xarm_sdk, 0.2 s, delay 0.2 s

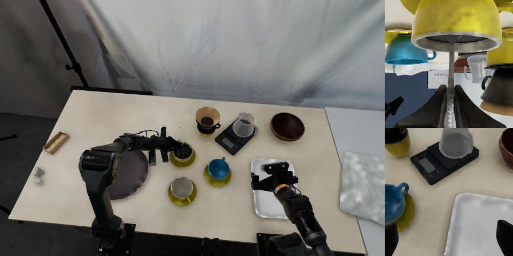R 234 -249 195, 72 17 -67, 23 -97 0, 99. L 364 100 123, 19 -87 -46, 98 20 3, 7. Camera -137 15 1023, 56 3 -83, 8 -100 2
right.set_servo_cartesian([234.2, -248.9, 194.7, 179.9, -47.8, 13.3])
right.set_gripper_position(842)
left.set_servo_cartesian([364.5, 100.1, 122.6, 176.7, 62.8, 98.4])
left.set_gripper_position(64)

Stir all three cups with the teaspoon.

right.set_servo_cartesian([234.3, -248.9, 194.8, 179.8, -47.8, 13.4])
right.set_gripper_position(850)
left.set_servo_cartesian([364.2, 73.7, 155.5, 175.6, 63.0, 97.3])
left.set_gripper_position(0)
